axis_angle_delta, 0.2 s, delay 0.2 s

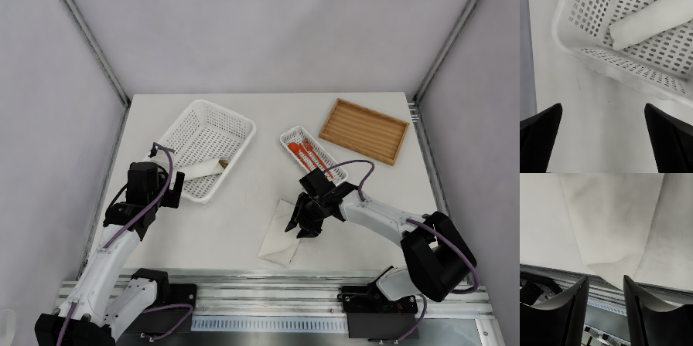R 185 -76 69, 10 39 -92, -34 -85 -40, 35. L 273 318 167, 75 14 -64, -7 -95 -30, 85. Camera -129 -3 983, 48 3 -87, 2 -100 -3

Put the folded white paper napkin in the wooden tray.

right position: -0.3 -1.1 -1.3; rotation: -0.96 0.29 -0.02 12.8; gripper: 3.6
left position: 0.0 0.0 0.0
